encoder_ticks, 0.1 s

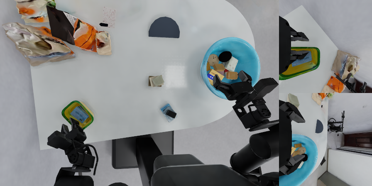R joints 21 -9 -10 -161 -20 80 0, 362 -222 240, 82 14 -56, 16 -99 -1, 107. L joints 76 22 24 -139 61 9 39, 125 449 91, 50 45 -74, 67 -74 0, 37. Camera 290 216 837, -3 -13 -99, 1 -99 13
2285,1946,1933,213,1817,2958,2045,107,2917,2293,2321,468,2745,2150,2491,37

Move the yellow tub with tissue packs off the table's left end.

2285,1946,1933,213,1817,2958,2045,107,2892,2297,2303,493,2735,2148,2489,0
